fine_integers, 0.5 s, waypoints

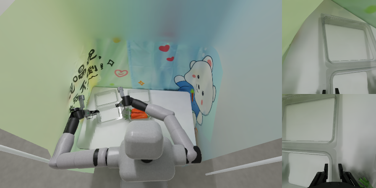R 476 212 56, 25 35 -90, 22 -93 -29, 23. L 416 404 55, 38 -27 -88, 22 -90 37, 22. Camera -103 30 1259, 50 -1 -86, -3 -100 0
47568,21174,5567,-27691,-2578,-4114,2307,41588,40412,5514,27326,4086,4929,2187

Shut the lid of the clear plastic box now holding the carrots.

46611,19665,9762,-27635,-2552,-4186,2308,39864,41935,9533,27423,4007,4950,2276
